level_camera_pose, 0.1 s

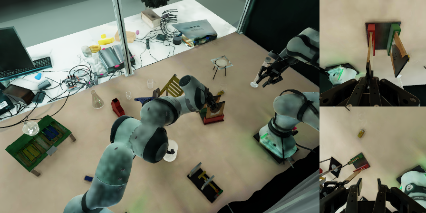R 593 860 812, -41 91 -10, 88 36 -31, 40. L 340 969 738, 64 75 16, -23 -1 97, 6. Camera 1154, 0 80 60, 100 0 0
R648715453459591490588536469040 L585742435564575516477499597006

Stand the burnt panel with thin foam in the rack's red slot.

L588744436559580514477500597000
